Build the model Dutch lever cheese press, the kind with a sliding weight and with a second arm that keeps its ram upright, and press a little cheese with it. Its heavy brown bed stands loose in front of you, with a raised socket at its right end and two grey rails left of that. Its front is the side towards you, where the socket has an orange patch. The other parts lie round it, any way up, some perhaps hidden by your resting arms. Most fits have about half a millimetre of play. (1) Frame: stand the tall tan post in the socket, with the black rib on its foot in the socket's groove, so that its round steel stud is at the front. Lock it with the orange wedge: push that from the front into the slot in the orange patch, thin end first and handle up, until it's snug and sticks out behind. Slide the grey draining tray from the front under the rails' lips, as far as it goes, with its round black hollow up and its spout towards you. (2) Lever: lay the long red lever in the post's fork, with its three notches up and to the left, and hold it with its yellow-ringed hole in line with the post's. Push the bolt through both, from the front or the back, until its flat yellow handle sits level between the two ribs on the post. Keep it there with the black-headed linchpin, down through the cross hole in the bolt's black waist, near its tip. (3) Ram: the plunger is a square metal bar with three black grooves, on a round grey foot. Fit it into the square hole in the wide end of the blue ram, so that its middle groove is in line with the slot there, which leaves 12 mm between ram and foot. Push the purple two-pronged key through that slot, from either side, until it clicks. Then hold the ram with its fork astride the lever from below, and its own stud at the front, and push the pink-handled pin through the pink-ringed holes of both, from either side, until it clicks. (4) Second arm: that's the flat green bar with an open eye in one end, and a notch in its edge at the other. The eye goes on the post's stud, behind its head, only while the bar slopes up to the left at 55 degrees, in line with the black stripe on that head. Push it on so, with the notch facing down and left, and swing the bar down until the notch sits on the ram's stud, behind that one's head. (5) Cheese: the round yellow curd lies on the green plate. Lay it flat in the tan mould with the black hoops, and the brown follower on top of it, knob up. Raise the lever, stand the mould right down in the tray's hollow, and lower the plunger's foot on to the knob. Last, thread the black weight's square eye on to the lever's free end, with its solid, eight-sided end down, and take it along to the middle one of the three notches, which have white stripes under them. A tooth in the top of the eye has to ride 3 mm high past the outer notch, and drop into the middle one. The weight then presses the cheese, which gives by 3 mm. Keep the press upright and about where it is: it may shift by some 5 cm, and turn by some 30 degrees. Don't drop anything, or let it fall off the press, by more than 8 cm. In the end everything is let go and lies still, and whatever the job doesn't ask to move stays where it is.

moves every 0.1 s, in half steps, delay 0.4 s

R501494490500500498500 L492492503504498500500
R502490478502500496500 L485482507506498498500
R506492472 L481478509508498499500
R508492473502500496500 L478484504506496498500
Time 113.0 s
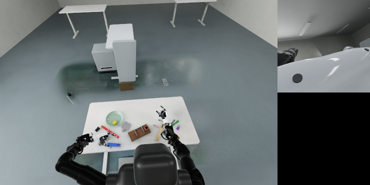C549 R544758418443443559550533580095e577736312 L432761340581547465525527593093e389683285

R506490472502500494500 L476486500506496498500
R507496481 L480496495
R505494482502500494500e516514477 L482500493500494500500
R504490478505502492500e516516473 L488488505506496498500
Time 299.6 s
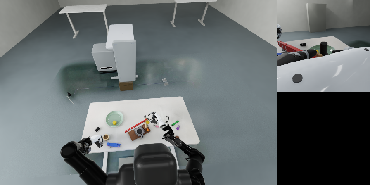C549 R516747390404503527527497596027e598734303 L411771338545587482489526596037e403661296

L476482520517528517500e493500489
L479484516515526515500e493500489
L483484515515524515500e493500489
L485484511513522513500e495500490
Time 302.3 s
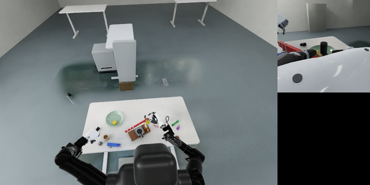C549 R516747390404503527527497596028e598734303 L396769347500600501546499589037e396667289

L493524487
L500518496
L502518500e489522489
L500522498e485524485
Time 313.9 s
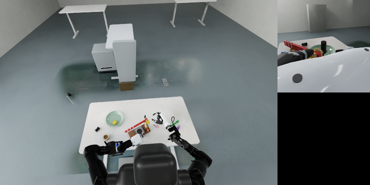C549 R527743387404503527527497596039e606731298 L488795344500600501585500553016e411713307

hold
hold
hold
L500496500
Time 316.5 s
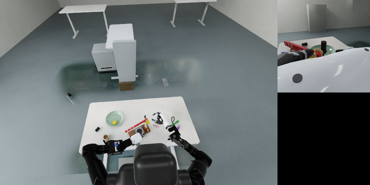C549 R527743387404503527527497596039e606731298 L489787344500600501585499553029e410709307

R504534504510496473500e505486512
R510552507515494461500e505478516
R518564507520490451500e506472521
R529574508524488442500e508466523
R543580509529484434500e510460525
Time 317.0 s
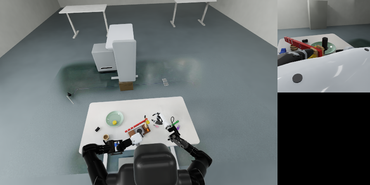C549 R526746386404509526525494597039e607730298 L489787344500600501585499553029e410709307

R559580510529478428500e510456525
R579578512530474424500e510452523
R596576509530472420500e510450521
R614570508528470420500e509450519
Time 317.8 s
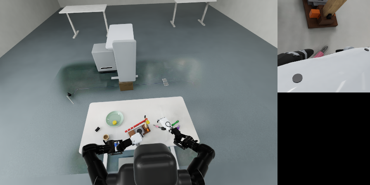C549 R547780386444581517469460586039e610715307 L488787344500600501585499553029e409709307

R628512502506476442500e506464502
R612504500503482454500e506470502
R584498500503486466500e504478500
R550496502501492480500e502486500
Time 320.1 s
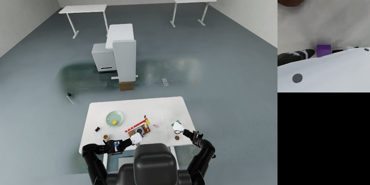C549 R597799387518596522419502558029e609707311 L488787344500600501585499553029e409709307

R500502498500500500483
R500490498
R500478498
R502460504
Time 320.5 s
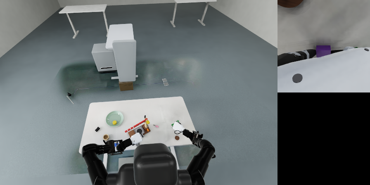C549 R596799387518596522419502558023e609707311 L488787344500600501585499553029e409709307

R502452504
R502468504
R504488504
hold
hold
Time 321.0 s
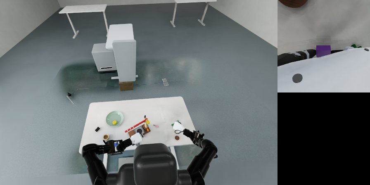C549 R596795386518596521419502558023e611704310 L488787344500600501585499553029e409709307

hold
hold
R480474495495500508490
R461448489491500513490
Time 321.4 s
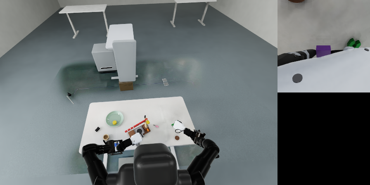C549 R597792386518596522419502558022e612701309 L488787344500600501585499553029e409709307

R441428488488500521490
R427424483484498527490
R417424478484498529490
R415424478484500529490
R414428476482498531490
R413430478482498531490
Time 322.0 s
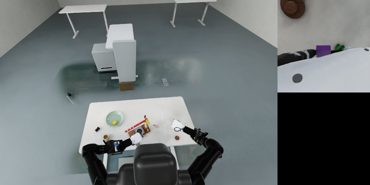C549 R587783383506599513418497558022e614695307 L488787344500600501585499553030e409709307

R414434476482498531490
R412434473482498531490
R412436473482498531490
R410436473482498531490
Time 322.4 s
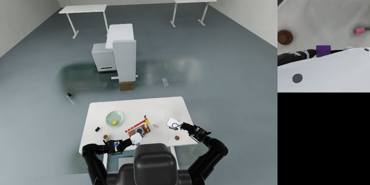C549 R569769377484599498420488558022e616689305 L488787344500600501585499553030e409709307

R408438471480496531490
R406438469480496531490
R408440469480496531490
R408442469480496531490
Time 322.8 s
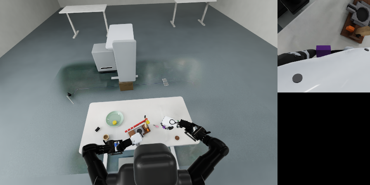C549 R551757372462591485424478561022e615686306 L488787344500600501585499553030e409709307

R406442469480496531490
R404444467480498531490
R406446465480498531490
R406446465480496531490
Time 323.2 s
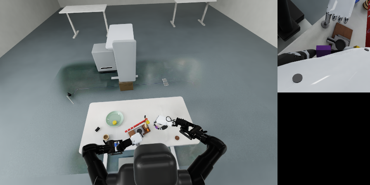C549 R532744366442576471429470563022e613687308 L488787344500600501585499553030e409709307

R404446467480496533490
R404448465478496532490
R408450463478496530490
R410450465480496529490
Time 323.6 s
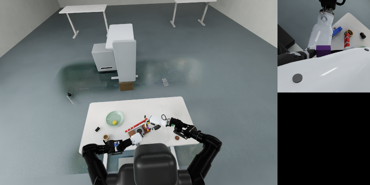C549 R515734361429559462435465567022e610688312 L488787344500600501585499553030e409709307

R420458468482496525490
R430466471484496523490
R461482481491496511490
R487498491
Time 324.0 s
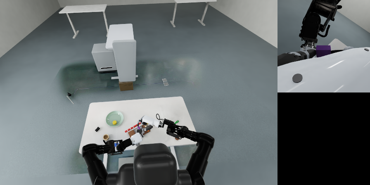C549 R493721354417531453444460573022e602693318 L488787344500600501585499553030e409709307

hold
hold
L510492495498500496500e502500502
L541474483491500489500e510500507
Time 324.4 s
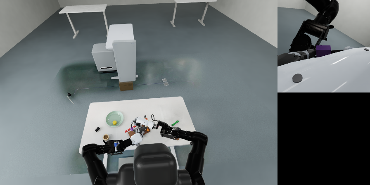C549 R482715349415517449447460575022e596698322 L488787344500600501585499553030e409709307

L581450464484500479500e519500515
L613428440476506472500e530498522
L624410419470510468500e534498525
L622400403468514470500e538496525
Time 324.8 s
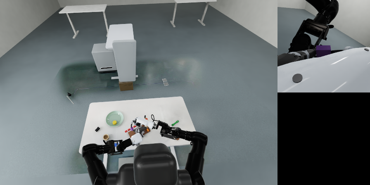C549 R482715349415517449447460575022e596698322 L490786343502600499584499554030e410709308

L606402394468518474500e538496525
L584410394472520478500e537494521
L559430412479516484500e529494516
L534456444489512491500e519496511
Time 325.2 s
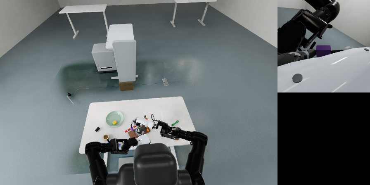C549 R482715349415517449447460575022e596698322 L512770330522595479585492553030e415709311

L514482477496506498500e510498505
L504496494
hold
hold
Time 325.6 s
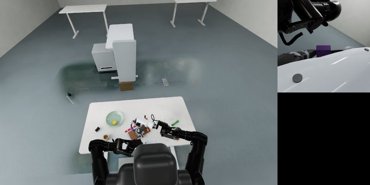C549 R482715349415517449447460575022e596698322 L527754311531585458589489545030e421708315

hold
L500500498496498500500e500502498
L498504498488494499500e496510496
L496510500478488500500e495522490
L494518502466482501500e493532483
L492522497454478501500e492540477
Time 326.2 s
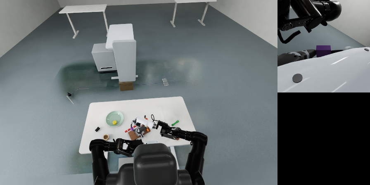C549 R482715349415517449447460575022e596698322 L528752309531585457589489544030e422708315

L492522493446476500500e490548471
L491522489438474497500e489552465
L491520487430472495500e487556459
L489516489424470494500e488558451
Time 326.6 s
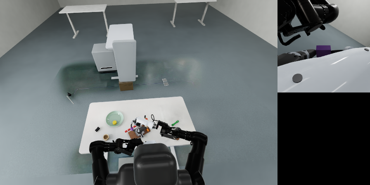C549 R482715349415517449447460575022e596698322 L527754309536575445585499553030e421713313

L489512491421470490500e488558445
L488504493419470486500e490556439
L484498501419470482500e491552435
L479496508421470478500e491548431
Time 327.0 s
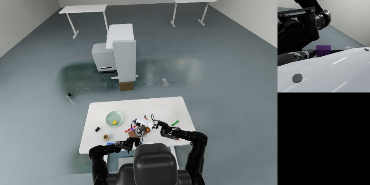C549 R482715349415517449447460575022e596698322 L526755307550542425574524563030e419723306

L475496518424468476500e493542429
L468498526428468475500e495538429
L462500531436468473500e497532432
L455504533442470474500e497526436
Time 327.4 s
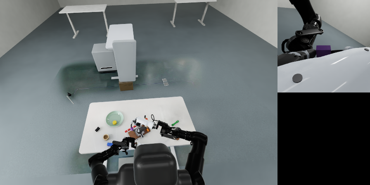C549 R482715349415517449447460575022e596698322 L524753308566497425566548557030e417732296

L453508533450472474500e498520442
L456512531457474479500e500514450
L460512525467478482500e499510458
L467512518477484486500e500508468
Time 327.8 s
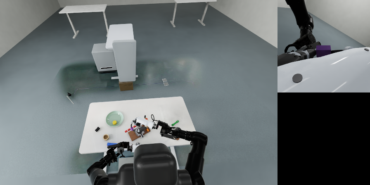C549 R482715349415517449447460575022e596698322 L516750316575447460566561542030e416740281

L479508510486490493500e499504480
L492506501494496498500e499502490
hold
hold
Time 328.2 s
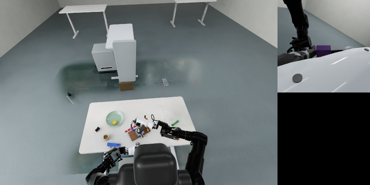C549 R482715349415517449447460575022e596698322 L507751323569429489569562537030e416743272

hold
hold
L500490506496496494500e500502498
L497460516494490479500e506504494
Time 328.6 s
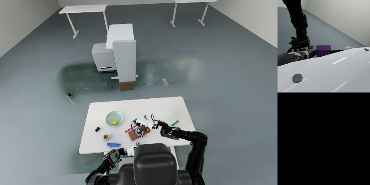C549 R482715349415517449447460575022e596698322 L506752324568427494570562537030e416744270

L490428527489484461500e513510489
L475406540482476447500e519514483
L456404553479472438500e524516480
L438412558477468434500e528516480
L426432557475468436500e526514480
L424456549476472444500e523512482
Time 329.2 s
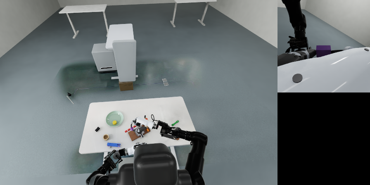C549 R482715349415517449447460575022e596698322 L503741329551414506577549540030e417745269

L437476537481476458500e519508483
L460488521488486475500e513506489
L486496505495496490500e504502494
hold
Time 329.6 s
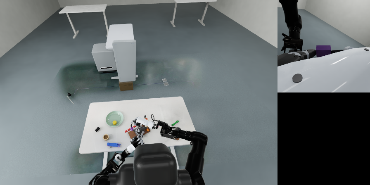C549 R482715349415517449447460575022e596698322 L487726341504404529582520553030e422747265

hold
hold
hold
hold
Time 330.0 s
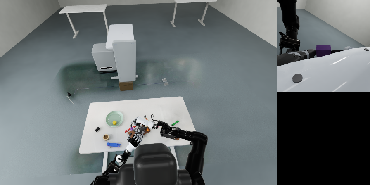C549 R482715349415517449447460575022e596698322 L480724345486408536580511559030e424748263

L502498500
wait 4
L498492502500500498500
L496486504
L494484506
L492484505500498500500
L494488504
L496490504
L496492504
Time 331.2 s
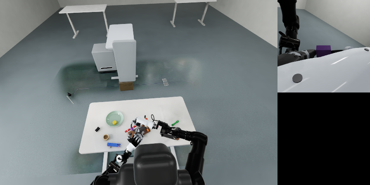C549 R482715349415517449447460575022e596698322 L480722345485408536580510559030e424748263

L496490506
L496490506
L496490504
L496492504
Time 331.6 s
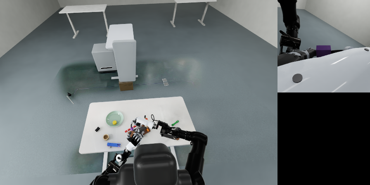C549 R482715349415517449447460575022e596698322 L480719346485408536580510559030e423748263

L496492506
L496492506
L496492506
L496494504
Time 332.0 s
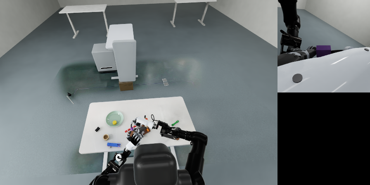C549 R482715349415517449447460575022e596698322 L479718347485408536580510559030e423748263

L496492504
L496492504
L496492504
L496492506
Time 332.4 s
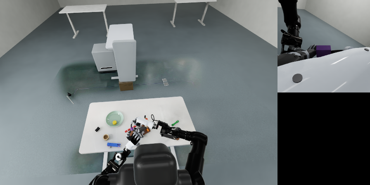C549 R482715349415517449447460575022e596698322 L479716347485408536580510559030e422748264

L496494504
L496496502502498500486
L496500502500498500486
L498500502500500500495
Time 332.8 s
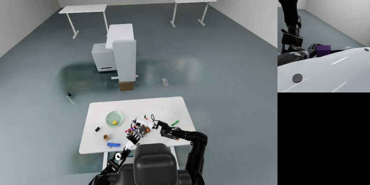C549 R482715349415517449447460575022e596698322 L479715348485408536580510559030e422747264

hold
hold
hold
L498500502500500500495
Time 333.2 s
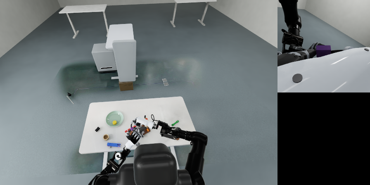C549 R482715349415517449447460575022e596698322 L478714348485408536579510560021e421747264

L498500500500500500495
hold
hold
hold
hold
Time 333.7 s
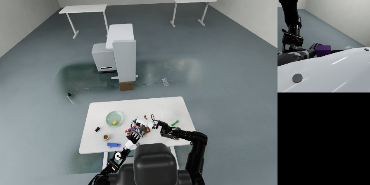C549 R482715349415517449447460575022e596698322 L478714348484408536580510560017e421747264

L500500500500500500487
L500500500500500500487
L500500500500500500493
L500500500500500500493
L500500500500500500493
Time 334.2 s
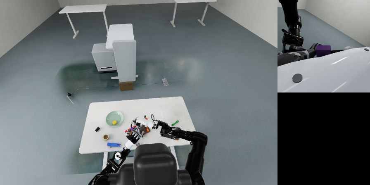C549 R482715349416517449447460575022e596698322 L478714348485408536580510560014e421747264

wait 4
R500500500500500500514
hold
hold
R500500500500500500494
R500500500500500500493
hold
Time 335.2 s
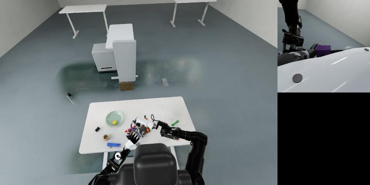C549 R482715349416517449447460575024e596698322 L478714348485408536580510560011e421747264

hold
hold
hold
R500500500500500500509
